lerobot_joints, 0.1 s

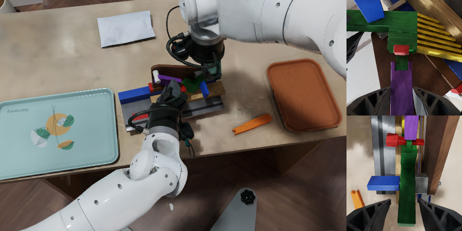R joints 15 -80 -44 -59 44 28 65, 520 -109 148, 0 -9 -100, 99 12 -1, 31. L joints 65 -61 -23 -102 96 35 -39, 501 -1 141, 95 -21 -24, -7 60 -80, 24. Camera 87 43 824, 43 -6 -90, -14 -99 0
{"right_j1.pos": 14.5, "right_j2.pos": -79.6, "right_j3.pos": -43.9, "right_j4.pos": -59.3, "right_j5.pos": 44.0, "right_j6.pos": 27.7, "right_j7.pos": 64.7, "right_grip.pos": 39, "left_j1.pos": 65.2, "left_j2.pos": -61.3, "left_j3.pos": -23.3, "left_j4.pos": -101.9, "left_j5.pos": 96.1, "left_j6.pos": 35.4, "left_j7.pos": -38.7, "left_grip.pos": 30}

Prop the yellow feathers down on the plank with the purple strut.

{"right_j1.pos": 14.5, "right_j2.pos": -79.7, "right_j3.pos": -44.1, "right_j4.pos": -59.0, "right_j5.pos": 43.8, "right_j6.pos": 27.9, "right_j7.pos": 64.6, "right_grip.pos": 40, "left_j1.pos": 65.2, "left_j2.pos": -61.3, "left_j3.pos": -23.3, "left_j4.pos": -101.9, "left_j5.pos": 96.0, "left_j6.pos": 35.4, "left_j7.pos": -38.7, "left_grip.pos": 0}
